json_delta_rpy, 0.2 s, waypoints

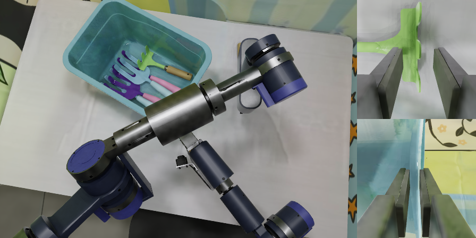R 427 95 178, 77 64 -9, 7 5 100, 8. L 555 -81 47, 10 -8 -99, -100 0 -10, 25. Camera 304 56 780, 21 5 -98, 5 -100 -4

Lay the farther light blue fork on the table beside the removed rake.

{"right": {"position": {"x": 0.0, "y": 0.2, "z": 0.1}, "rotation": {"roll": -0.1, "pitch": 0.0, "yaw": 0.0}, "grip": 0.00}, "left": {"position": {"x": -0.6, "y": 4.7, "z": 34.7}, "rotation": {"roll": 0.5, "pitch": 0.0, "yaw": -0.4}, "grip": 0.28}}
